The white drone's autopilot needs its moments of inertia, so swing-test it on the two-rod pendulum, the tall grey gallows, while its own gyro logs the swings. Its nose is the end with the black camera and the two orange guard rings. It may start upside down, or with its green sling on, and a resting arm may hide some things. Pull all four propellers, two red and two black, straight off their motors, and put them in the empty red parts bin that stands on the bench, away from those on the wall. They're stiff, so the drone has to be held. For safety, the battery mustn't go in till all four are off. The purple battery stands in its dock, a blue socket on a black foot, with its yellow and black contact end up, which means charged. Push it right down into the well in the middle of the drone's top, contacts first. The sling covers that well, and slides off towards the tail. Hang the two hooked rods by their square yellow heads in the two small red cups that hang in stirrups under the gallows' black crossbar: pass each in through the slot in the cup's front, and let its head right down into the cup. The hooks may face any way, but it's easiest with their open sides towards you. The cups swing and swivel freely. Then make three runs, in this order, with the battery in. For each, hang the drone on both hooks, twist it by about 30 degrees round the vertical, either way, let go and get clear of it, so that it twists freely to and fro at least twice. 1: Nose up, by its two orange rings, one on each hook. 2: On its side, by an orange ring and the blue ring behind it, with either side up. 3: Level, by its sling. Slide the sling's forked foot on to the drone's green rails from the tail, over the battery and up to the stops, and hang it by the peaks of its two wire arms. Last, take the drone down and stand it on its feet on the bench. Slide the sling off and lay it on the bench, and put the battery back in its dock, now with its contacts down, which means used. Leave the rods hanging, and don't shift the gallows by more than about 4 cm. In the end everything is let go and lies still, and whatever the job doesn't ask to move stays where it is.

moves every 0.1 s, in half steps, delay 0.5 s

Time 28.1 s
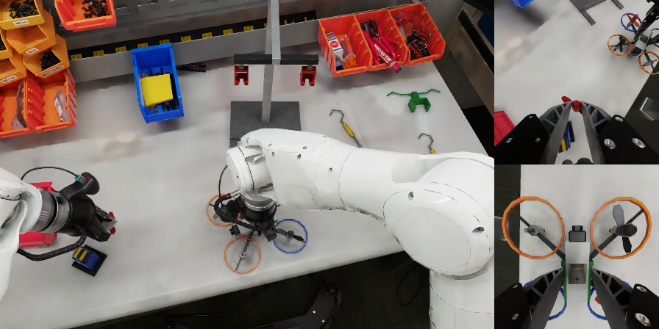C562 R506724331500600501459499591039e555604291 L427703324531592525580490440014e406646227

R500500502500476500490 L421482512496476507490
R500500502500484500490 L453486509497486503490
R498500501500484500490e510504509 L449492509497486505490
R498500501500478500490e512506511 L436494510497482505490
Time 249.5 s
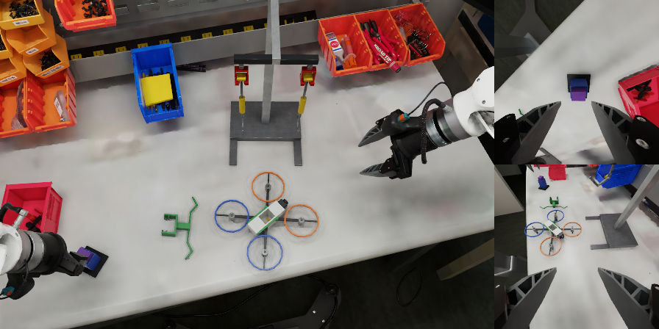C562 R560693355439579505507499600064e635638280 L410708307510597524409499542048e424608220

hold
hold
hold
hold
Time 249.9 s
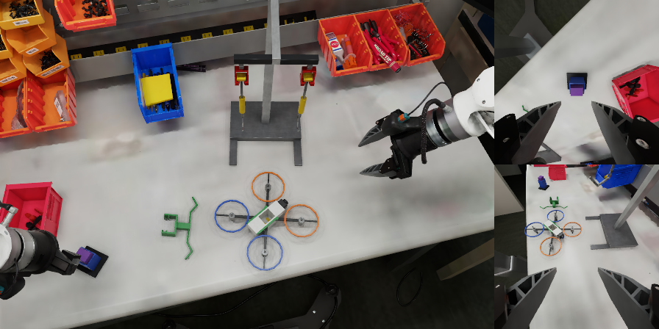C562 R560693355439579505507499600064e635638280 L408704307509597524409498542048e427605219

hold
hold
hold
hold
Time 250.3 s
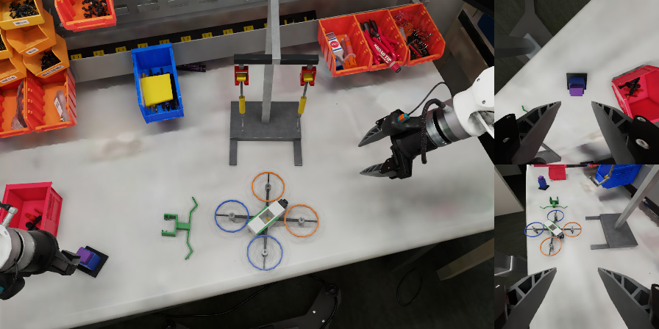C562 R560693355439579505507499600064e635638280 L408704307509597524409498542048e427605219

hold
hold
hold
hold
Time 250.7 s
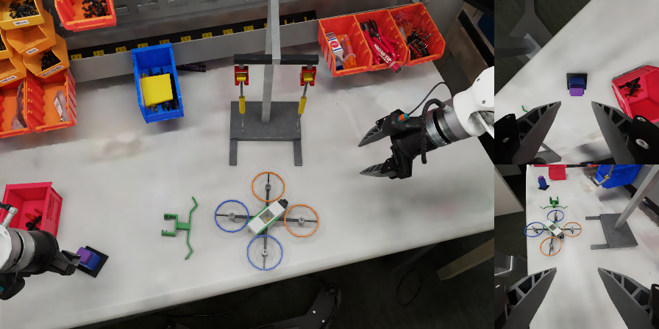C562 R560693355439579505507499600064e635638280 L408704307509597524409498542048e427605219

done
